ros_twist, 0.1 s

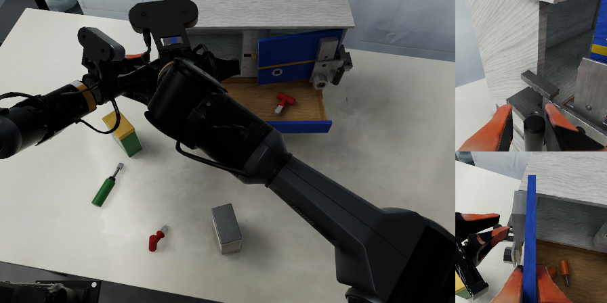R 359 123 300, 73 27 -62, 34 -94 -1, 8. L 444 212 201, 82 -49 -30, -52 -86 -2, 24. Camera 6 -3 704, 47 6 -88, 14 -99 1

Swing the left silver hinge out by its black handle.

right_twist: {linear: {x: 0.021, y: 0.023, z: -0.008}, angular: {x: 0.00, y: 0.00, z: 0.00}}
right_gripper: {position: 0.000}
left_twist: {linear: {x: 0.000, y: 0.000, z: 0.000}, angular: {x: 0.00, y: 0.00, z: 0.00}}
left_gripper: {position: 0.023}
